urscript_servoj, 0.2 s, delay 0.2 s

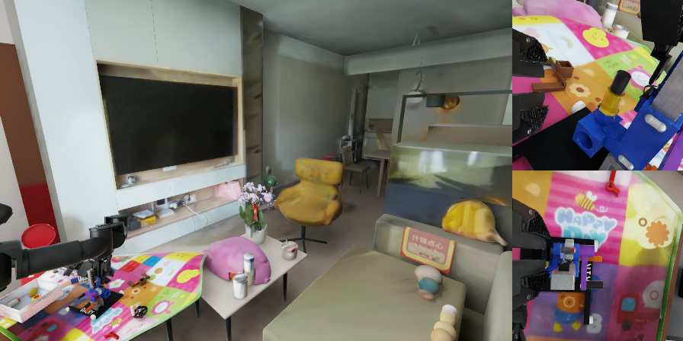R joints -86 -20 97 -68 -3 -51 86, 402 -45 189, -27 -1 -96, -15 99 3, 12. L joints -31 42 -57 -88 -25 -14 -22, 485 27 90, 42 -75 -51, -59 20 -78, 17. Camera -243 -1218 1021, 89 39 -24, 41 -91 0
servoj([-1.4966, -0.3459, 1.6888, -1.1832, -0.0555, -0.8892, 1.4964]) # right
rq_move(218) # right
servoj([-0.5481, 0.7386, -0.9907, -1.5276, -0.4331, -0.2527, -0.3768]) # left
rq_move(202) # left

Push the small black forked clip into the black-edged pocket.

servoj([-1.5005, -0.3533, 1.7047, -1.2141, -0.0405, -0.8703, 1.4905]) # right
rq_move(255) # right
servoj([-0.5481, 0.7374, -0.9907, -1.5266, -0.4331, -0.2533, -0.3780]) # left
rq_move(200) # left
